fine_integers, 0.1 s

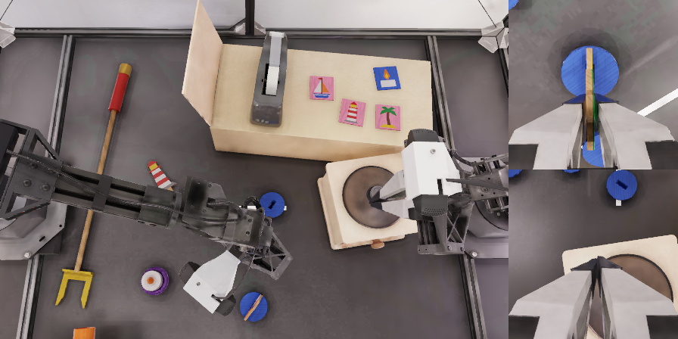R -39 -190 251, 0 57 -82, 100 1 1, 0. L -80 6 72, 1 0 -100, 61 79 1, 4. Camera -161 4 795, 30 -1 -95, 0 -100 1
-3891,-19048,25082,-18683,-18850,-5964,0,-8010,637,7242,10173,29602,68,435

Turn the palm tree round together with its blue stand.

-3895,-19049,25077,-18685,-18870,-5958,0,-7985,1094,6731,10348,29664,292,2780
